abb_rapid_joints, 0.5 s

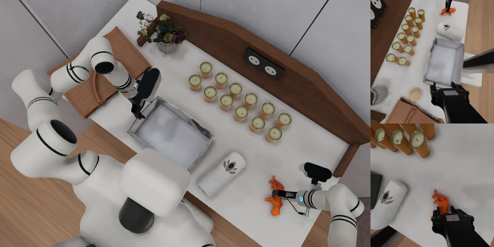R joints 38 77 41 45 102 -63 -206, 305 -333 25, -8 22 -97, 34 -91 -23, 42. L joints -17 -81 93 112 -68 -100 39, 252 252 162, 6 -21 -98, -97 -26 0, 61. Camera 76 -66 1118, 22 17 -96, 59 -81 -1
T_ROB_R: MoveAbsJ [37.6,77.3,40.8,44.7,102.0,-62.9,-206.1], vmax, fine, tool0;
T_ROB_R: g_MoveTo 41.9;
T_ROB_L: MoveAbsJ [-17.0,-81.5,93.3,112.0,-68.0,-100.1,39.4], vmax, fine, tool0;
T_ROB_L: g_MoveTo 60.8;

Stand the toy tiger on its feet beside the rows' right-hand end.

T_ROB_R: MoveAbsJ [38.1,78.2,40.5,43.5,101.8,-62.9,-206.4], vmax, fine, tool0;
T_ROB_R: g_MoveTo 16.6;
T_ROB_L: g_MoveTo 61.8;
